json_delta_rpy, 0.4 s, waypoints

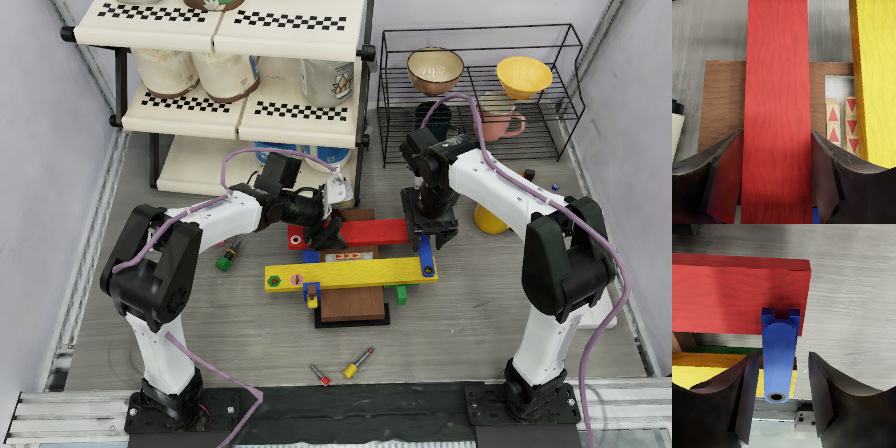R 294 -157 99, 12 2 -99, 8 -100 -1, 40. L 328 8 91, 4 -86 -50, -100 -5 0, 50. Camera -193 21 953, 53 0 -85, -2 -100 -1

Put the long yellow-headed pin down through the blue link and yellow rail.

{"right": {"position": {"x": 1.3, "y": 1.0, "z": 6.8}, "rotation": {"roll": 0.1, "pitch": -0.6, "yaw": -0.1}, "grip": 0.39}, "left": {"position": {"x": -3.3, "y": 3.0, "z": -11.1}, "rotation": {"roll": 1.5, "pitch": 1.5, "yaw": 0.6}, "grip": 0.08}}
